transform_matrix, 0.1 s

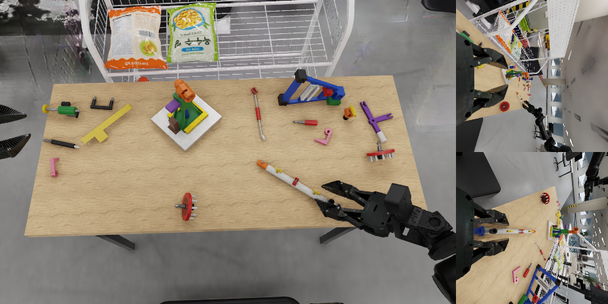R 375 -227 36, 49 70 -51, 83 -56 1, 34. L 476 401 241, 34 -92 -22, -94 -35 -1, 43. Camera 157 10 846, 38 -2 -92, -3 -100 0
right matrix: 0.283 0.825 0.489 0.375 0.430 -0.565 0.705 -0.227 0.858 0.010 -0.514 0.036; gripper: 0.034
left matrix: 0.067 -0.938 0.340 0.476 -0.204 -0.347 -0.915 0.401 0.977 -0.008 -0.215 0.241; gripper: 0.043

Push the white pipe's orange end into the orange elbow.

right matrix: 0.289 0.825 0.486 0.383 0.428 -0.565 0.705 -0.212 0.856 0.004 -0.516 0.022
left matrix: 0.068 -0.938 0.341 0.476 -0.203 -0.348 -0.915 0.401 0.977 -0.007 -0.214 0.241; gripper: 0.044
